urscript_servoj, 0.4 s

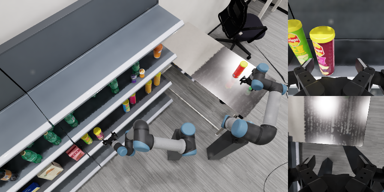R joints -204 -117 115 -88 -91 18, 326 -254 573, 1 -1 -100, -67 -74 0, 85. L joints -91 -27 100 -213 -128 27, 31 957 201, 63 60 -50, 69 -73 0, 85. Camera -520 608 2080, 46 0 -89, -1 -100 0
servoj([-3.5663, -2.0504, 2.0100, -1.5417, -1.5808, 0.3059]) # right
rq_move(0) # right
servoj([-1.5858, -0.4745, 1.7402, -3.7185, -2.2422, 0.4736]) # left
rq_move(0) # left

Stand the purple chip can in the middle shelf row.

servoj([-1.5448, -0.4567, 1.6597, -3.6334, -2.2732, 0.5088]) # left
